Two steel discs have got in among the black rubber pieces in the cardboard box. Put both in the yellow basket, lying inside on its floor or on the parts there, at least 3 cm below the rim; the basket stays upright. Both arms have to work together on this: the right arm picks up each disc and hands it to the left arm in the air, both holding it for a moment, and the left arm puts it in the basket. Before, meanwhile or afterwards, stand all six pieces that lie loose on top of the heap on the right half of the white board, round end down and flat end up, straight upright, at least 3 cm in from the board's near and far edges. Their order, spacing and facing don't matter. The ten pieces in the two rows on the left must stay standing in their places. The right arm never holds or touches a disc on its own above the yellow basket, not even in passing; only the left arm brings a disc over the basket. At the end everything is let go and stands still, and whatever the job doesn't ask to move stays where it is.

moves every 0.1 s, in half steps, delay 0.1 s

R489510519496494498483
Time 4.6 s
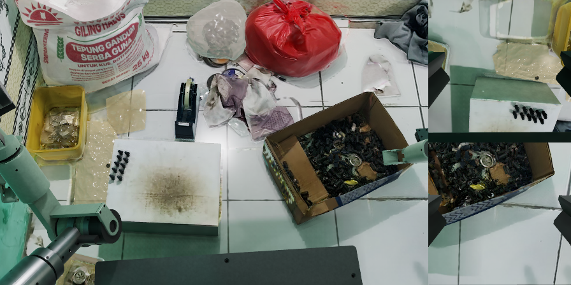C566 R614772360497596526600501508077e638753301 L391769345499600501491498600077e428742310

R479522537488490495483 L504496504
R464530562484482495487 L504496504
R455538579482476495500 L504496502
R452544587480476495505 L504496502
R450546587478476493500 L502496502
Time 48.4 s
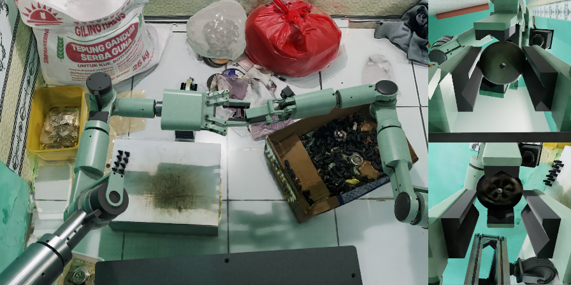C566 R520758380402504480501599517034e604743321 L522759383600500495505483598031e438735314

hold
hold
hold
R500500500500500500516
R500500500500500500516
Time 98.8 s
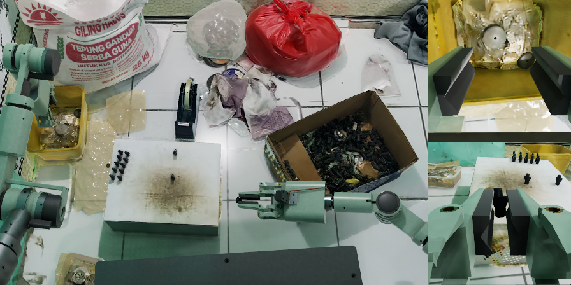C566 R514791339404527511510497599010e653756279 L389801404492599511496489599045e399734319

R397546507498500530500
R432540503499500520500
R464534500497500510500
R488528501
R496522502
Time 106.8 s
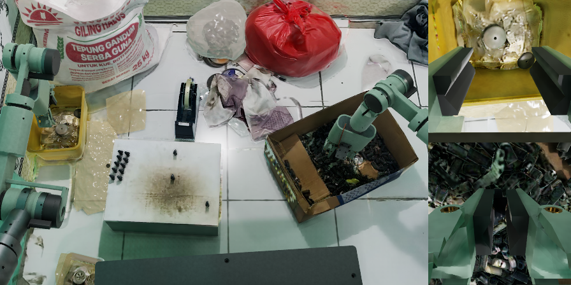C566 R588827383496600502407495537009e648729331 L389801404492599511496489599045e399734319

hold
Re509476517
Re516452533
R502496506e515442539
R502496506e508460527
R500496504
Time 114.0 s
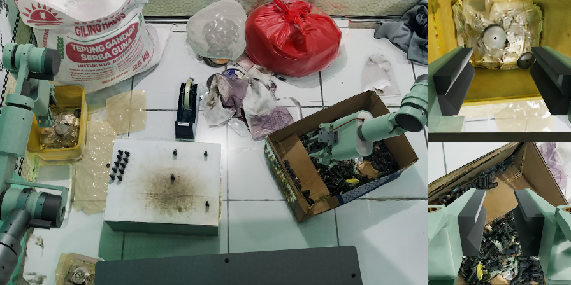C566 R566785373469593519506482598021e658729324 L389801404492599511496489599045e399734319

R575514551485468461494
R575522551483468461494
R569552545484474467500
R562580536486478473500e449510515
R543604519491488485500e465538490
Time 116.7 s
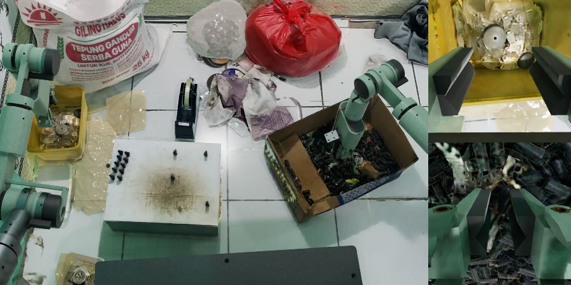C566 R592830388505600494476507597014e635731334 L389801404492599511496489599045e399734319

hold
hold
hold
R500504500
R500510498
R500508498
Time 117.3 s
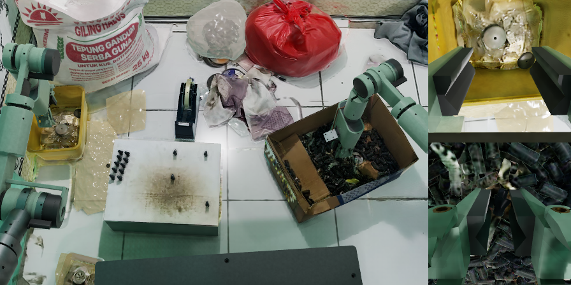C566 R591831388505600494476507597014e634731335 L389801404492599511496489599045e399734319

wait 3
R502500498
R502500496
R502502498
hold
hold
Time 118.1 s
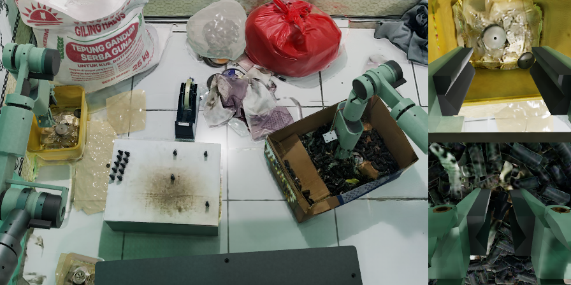C566 R591831388505600494476507597014e634731334 L389801404492599511496489599045e399734319

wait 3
R500500500500500500495
R500502500500500500495
R500502500500500500495
R500500500500500500495
R500500500500500500495
R500500500500500500495
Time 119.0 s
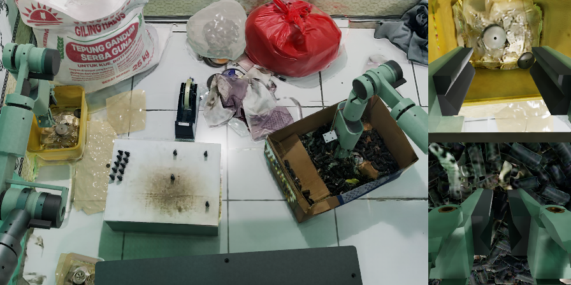C566 R591831388505600494476507597011e634731334 L389801404492599511496489599045e399734319

R500490500500500500507
R500480502
R500476504
R500476502
R498486500
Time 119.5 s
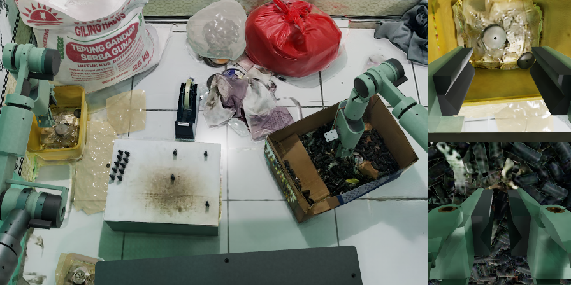C566 R591829388505600494476507597011e635731335 L389801404492599511496489599045e399734319

R500494500
hold
hold
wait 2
R496478504502504500500
R494454506502508500500
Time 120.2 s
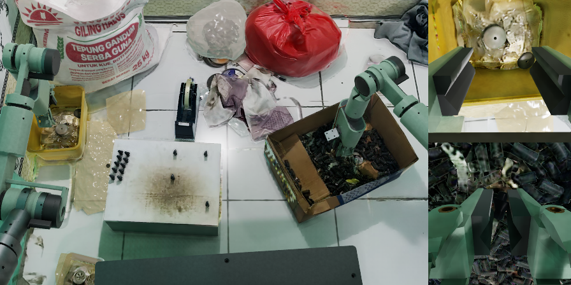C566 R591827388505600494477507597011e636730335 L389801404492599511496489599045e399734319

R485430509510526501500
R475418512516542501500
R471412514518546503500
R471410514520548503500
R464408504521544511500
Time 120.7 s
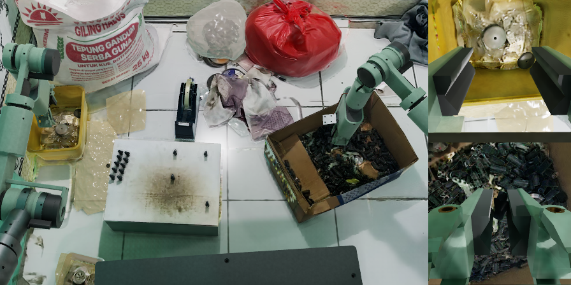C566 R585807390502600504510496599011e641728335 L389801404492599511496489599045e399734319

R457410491525540520500e520520475
R448422464528528532500e544538447
R442438440529516538500
R443460422529502540500
R440474414533490540500
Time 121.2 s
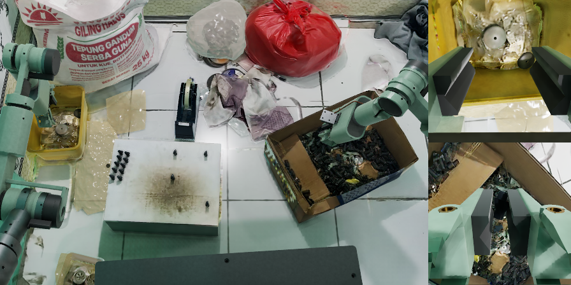C566 R570786382480594529540480590011e651733323 L389801404492599511496489599045e399734319

R440486410533488540500
R438488414533488540500
R425498425531488540500
R412506432531490542500
R397518453525492544500
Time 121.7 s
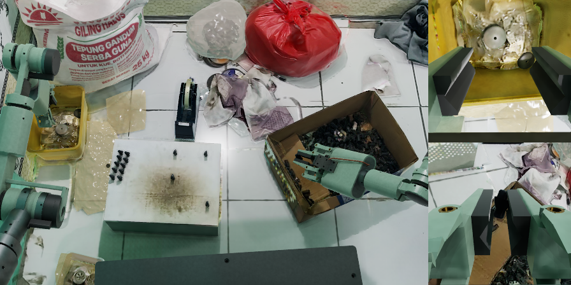C566 R551781362444565551541468585010e667744293 L389801404492599511496489599045e399734319

R386528470519492543500
R382536498514492537500e440546464
R383540516508494535500e427540509
R386546528502496532507
R385542534502494530507
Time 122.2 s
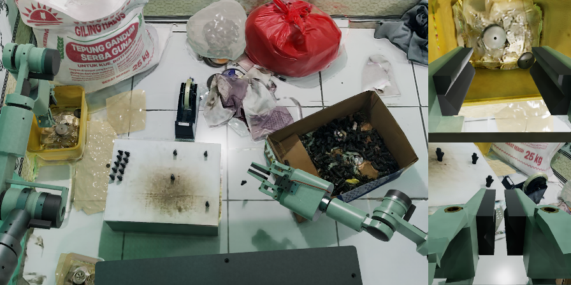C566 R522790360423534554546472584007e657754280 L389801404492599511496489599045e399734319

R391538535502494528500
R398536533502494526500
R432534521501496516500
R463532512501498508500
R486528503
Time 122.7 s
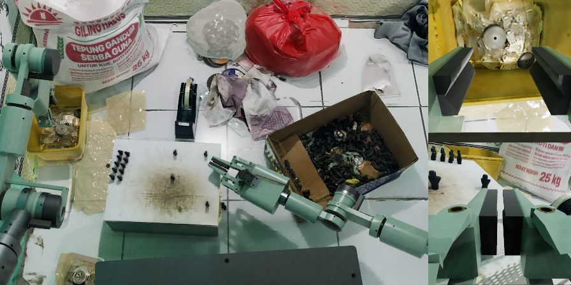C566 R499800368416517551548481586004e638756298 L389801404492599511496489599045e399734319

R496522498
R498510500
hold
R500500500500500500523
R500500500500500500523
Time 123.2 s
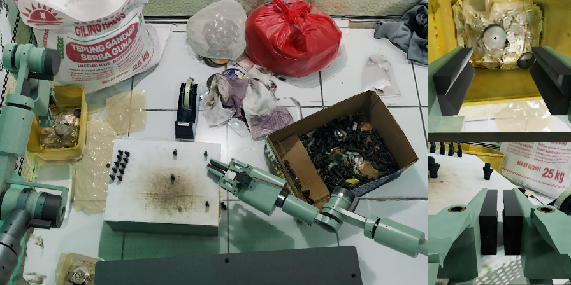C566 R498805368416516551548482586006e635757299 L389801404492599511496489599045e399734319

R500500500500500500518
R500500500500500500505
hold
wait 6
R519490489496500494500
R540480479493498489500
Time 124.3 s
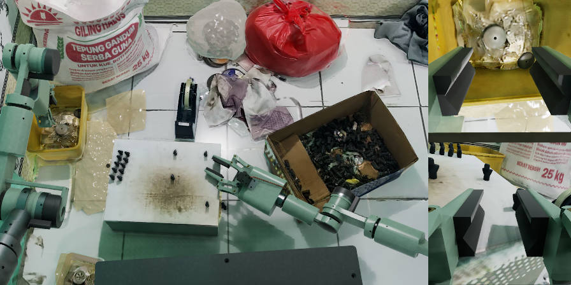C566 R499804367416517551548482586025e637756300 L389801404492599511496489599045e399734319

R567476487475496482500
R580472497460494475500
R594464510444496472500
R601464517430498469500
R588470508420516474500
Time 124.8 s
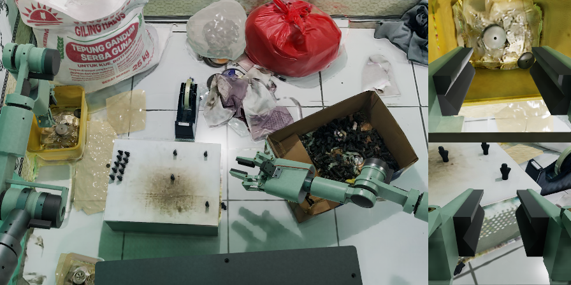C566 R517798365421550535543506590025e656743310 L389801404492599511496489599045e399734319

R572478497415536478500e498474532
R548492477421550485500e473510508
R530500468425562487500
R521508463433568487511
R514508465439574486511
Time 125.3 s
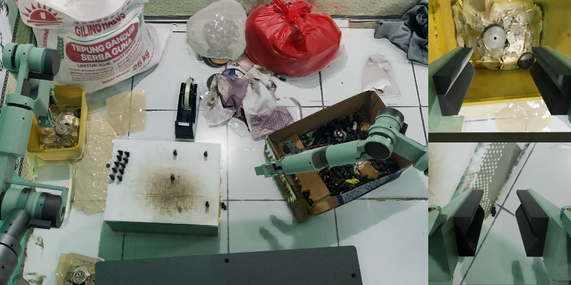C566 R532795361441579514577551538026e655735321 L389801404492599511496489599045e399734319

R513510463443576484509
R513512463447578484500
R508512464451582485500
R502514466455584483500
R486518473459586481500e401536489
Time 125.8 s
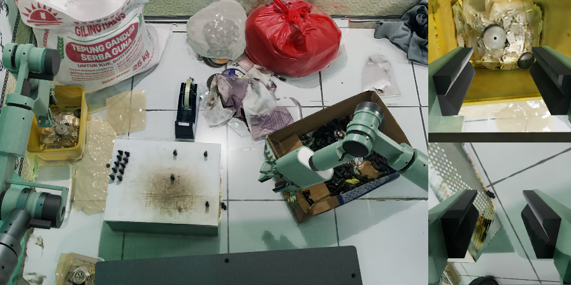C566 R536798352461592507577536448035e639741322 L389801404492599511496489599045e399734319

R473522478463588481500e387536484
R451526485471582484500
R438530494477576484500
R432538499483564489500
R434546501487554491500
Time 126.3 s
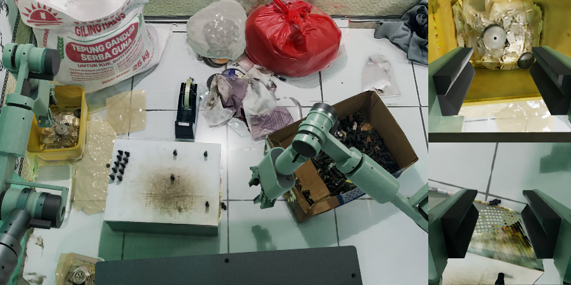C566 R526806349480598502518506402035e612748319 L389801404492599511496489599045e399734319

R448556500492534493500
R458562499496514496500
R468560498e462510471
R474554500e470510472
R486530497
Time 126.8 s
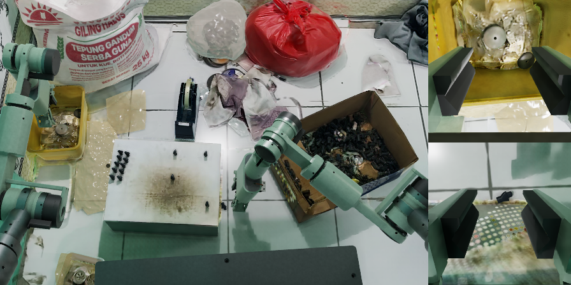C566 R515820350484599501496500400035e596749314 L389801404492599511496489599045e399734319

R498508500
hold
hold
R492516497
R484532495
R482538493
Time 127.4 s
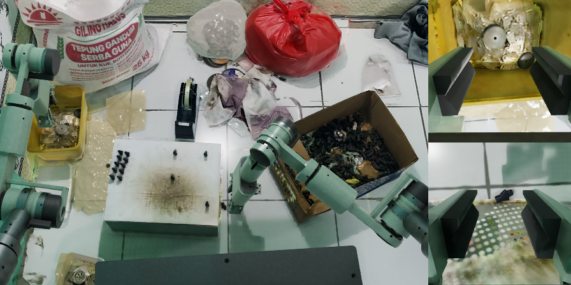C566 R513825350484599501496500400035e594750312 L389801404492599511496489599045e399734319

R482538495
R488530497
R492522497
R498512500
hold
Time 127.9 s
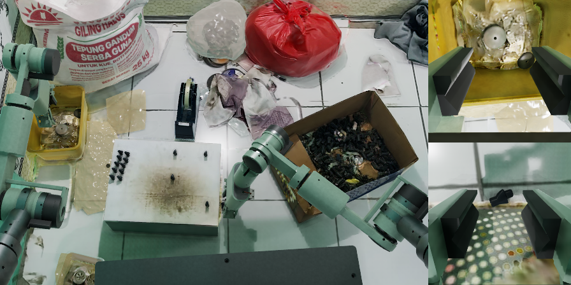C566 R510832349484599501496500400035e590750310 L389801404492599511496489599045e399734319

hold
hold
R496512500
R494522500
R496520498
R498516498
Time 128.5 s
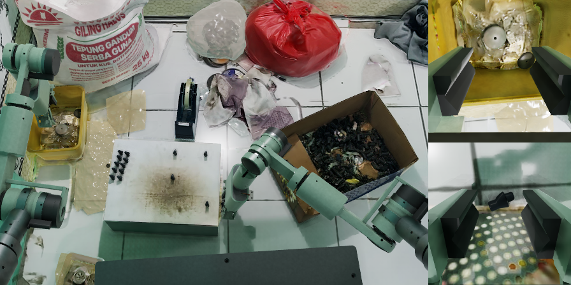C566 R509835349484599501496500400035e590750310 L389801404492599511496489599045e399734319

R498514500
R498514500
R498506500
hold
hold
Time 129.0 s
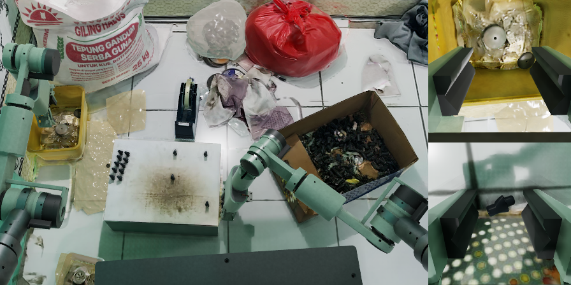C566 R509838349484599500495500400035e589750309 L389801404492599511496489599045e399734319

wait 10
R502500500502500500495
R502496500502500500495
R502498500500500502495
R500500500500500502494
R500500500500500500494
R500500502500500500495
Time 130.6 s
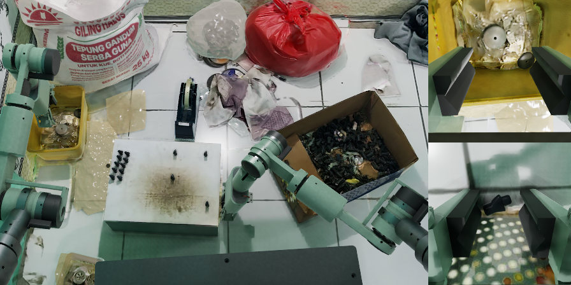C566 R509837348484599501496500400029e590751309 L389801404492599511496489599045e399734319

R500500502500500500494
R500500502500500500494
R500500500500500500494
R500500500500500500494
R500502500500500500494
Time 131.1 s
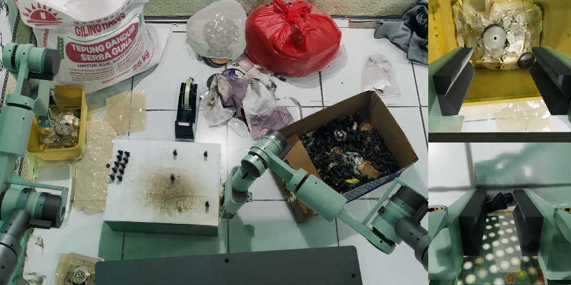C566 R508837348483599501496500400020e590751309 L389801404492599511496489599045e399734319

R500502500500500500494
R502500500500500500494
R502500500500500500495
R500500500500500500495
R500502500500500498507
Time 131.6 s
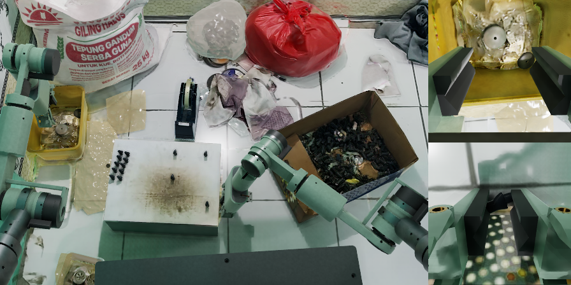C566 R508837348483599501496500400017e590751309 L389801404492599511496489599045e399734319

hold
hold
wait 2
R514488499500498500500
R528476500500496500500
R538480505502482498500
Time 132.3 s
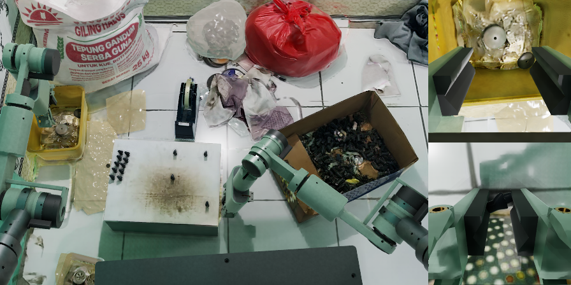C566 R510836348484599501497501400017e591751309 L389801404492599511496489599045e399734319

R541488509504468496500
R549494513504454494500
R555494516504444494500
R545496515502434494500
R533498510503424492500
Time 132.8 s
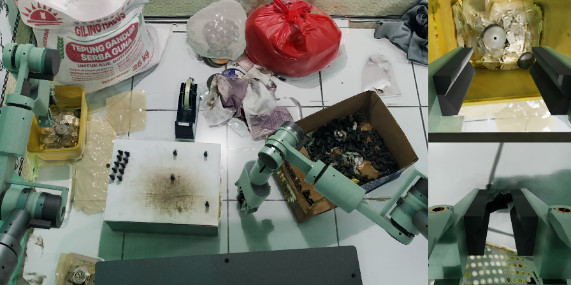C566 R522834351488599499538503408017e600750315 L389801404492599511496489599045e399734319

R520498507503420492500
R512500505502418494500
R508502505500416494500
R506502504498416494500
R506500504496418496500
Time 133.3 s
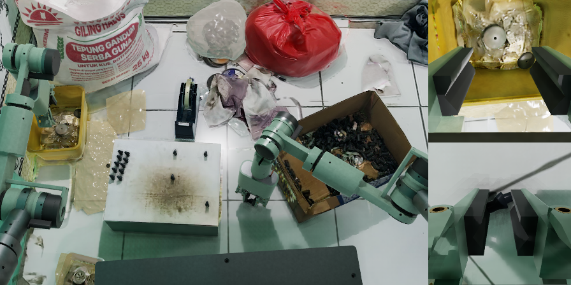C566 R527834352498600495593500462017e599743324 L389801404492599511496489599045e399734319

R506500502494416498500
R506502502492420497500
R504502502492422497500e470488504
R504500502492432499500e472496496
R504500500492444499500
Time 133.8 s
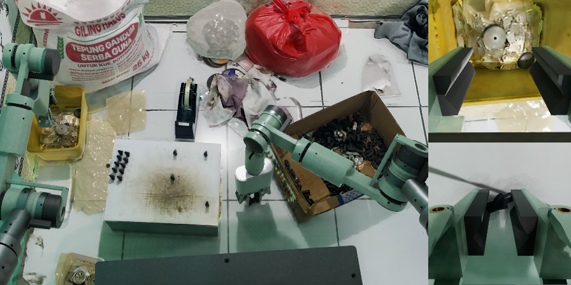C566 R529835352506599490592498538017e593738328 L389801404492599511496489599045e399734319

R502504500494460500500
R500506500496472500500
R500512500498486500500
R500516500e491512483
R500510500500500500514e495512484
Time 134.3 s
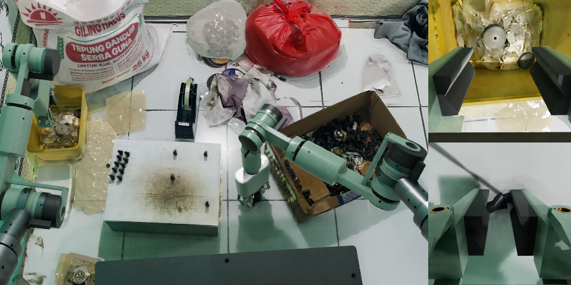C566 R530837352510599488578500562017e589737328 L389801404492599511496489599045e399734319

R500504496500500500512
R500500498500500500510
hold
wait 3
R498488498500502500500
R498474498500506500500
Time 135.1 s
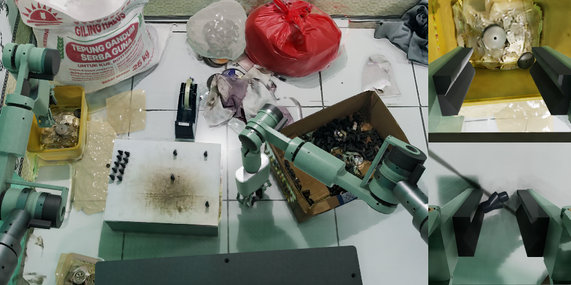C566 R530837353510599489578499562026e588738327 L389801404492599511496489599045e399734319

R500480500504524500495
R502492502508542501495
R504498502508558501495
R504496502508570501500
R504496502508580501500
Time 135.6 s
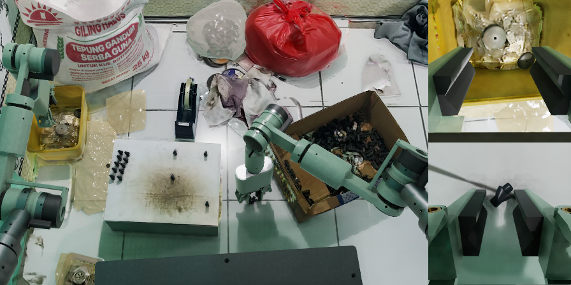C566 R529834352505599491596498529021e593740325 L389801404492599511496489599045e399734319

R502498500508586503500e522532465
R504498500506578502500e519532463
R504498500504568502500
R502498502504552502500
R502500500502540502500
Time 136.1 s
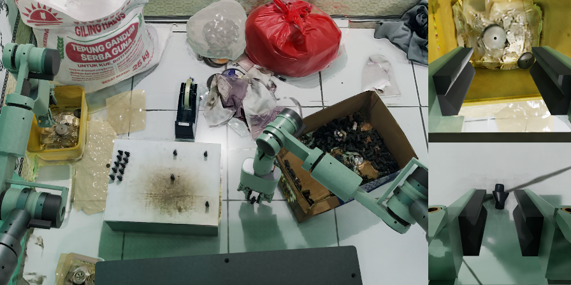C566 R529833353498600495591500459021e597747318 L389801404492599511496489599045e399734319

R502500498500522502500
hold
hold
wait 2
R500506504500494500495
R502514506500490500495
